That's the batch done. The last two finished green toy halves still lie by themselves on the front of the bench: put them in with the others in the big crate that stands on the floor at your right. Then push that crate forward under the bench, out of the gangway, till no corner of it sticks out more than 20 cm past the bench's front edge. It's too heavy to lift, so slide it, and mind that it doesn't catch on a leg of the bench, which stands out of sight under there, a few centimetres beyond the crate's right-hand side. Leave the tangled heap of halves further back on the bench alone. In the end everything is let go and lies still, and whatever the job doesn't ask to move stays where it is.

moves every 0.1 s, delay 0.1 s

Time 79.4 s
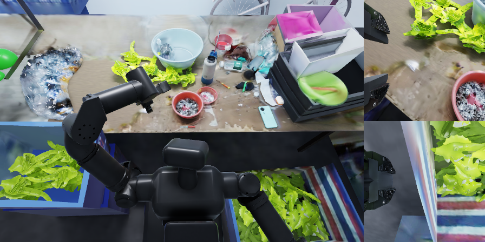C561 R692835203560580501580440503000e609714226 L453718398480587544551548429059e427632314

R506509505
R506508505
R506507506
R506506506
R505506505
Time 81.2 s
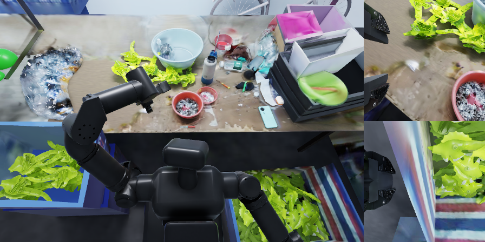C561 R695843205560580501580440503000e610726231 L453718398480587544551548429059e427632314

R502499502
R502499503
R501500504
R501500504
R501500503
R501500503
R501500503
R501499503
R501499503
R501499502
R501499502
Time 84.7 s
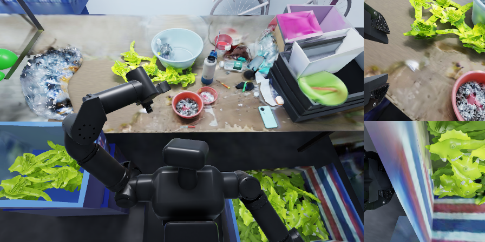C561 R697846209561579501579439504000e611728233 L453718398480587544551548429059e427632314

R504503550510495500500
R504502550510495500500
R503502549510494499500
R503501548510494499500
R501501547510494499500
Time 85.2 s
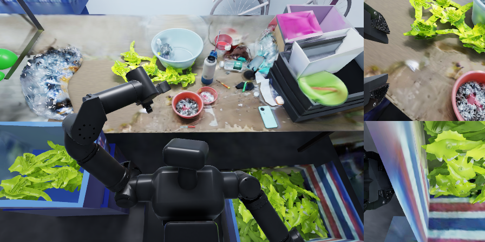C561 R697846215561579506579439504000e611727233 L453718398480587544551548429059e427632314

R501501546510495500500
R500501547510495500500
R501501548510495499500
R502503549509495499500
R502503548509495500500
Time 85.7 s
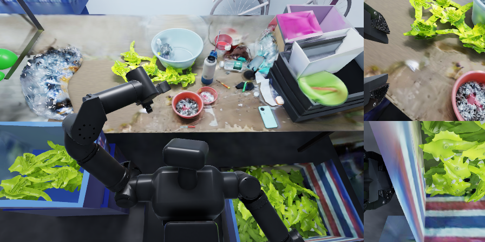C561 R696845219562578511578438503000e611727233 L453718398480587544551548429059e427632314

R501502549510494500500
R500501550510494500500
R499502553511494499500
R498501552511494500500
R498500551510494500500
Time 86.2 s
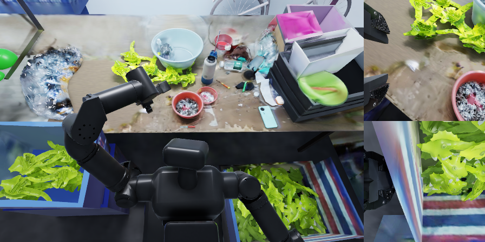C561 R696845223562577515578437503000e611727233 L453718398480587544551548429059e427632314

R498501550510494500500
R499501550510494500500
R499500548510494500500
R499500549510494500500
R499500549510495499500
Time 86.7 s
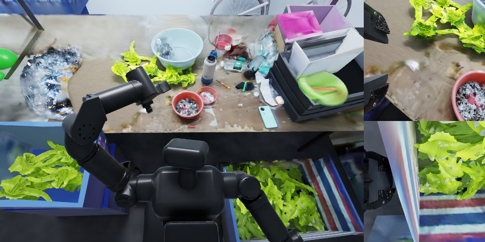C561 R695845228562576520577437503000e611727233 L453718398480587544551548429059e427632314

R498500549509495499500
R498500549509495500500
R497500549509494501500
R497500549509494500500
R497499549509494500500
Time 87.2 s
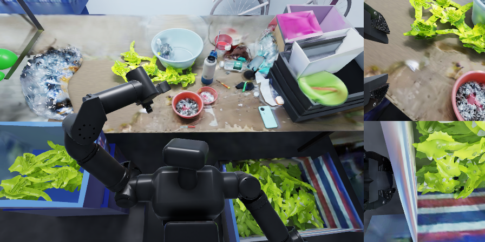C561 R694846233562575523576436503000e611727232 L453718398480587544551548429059e427632314

R497499551510494500500
R496498550509494500500
R496498550509495500500
R496498550509495500500
R497497548509495500500
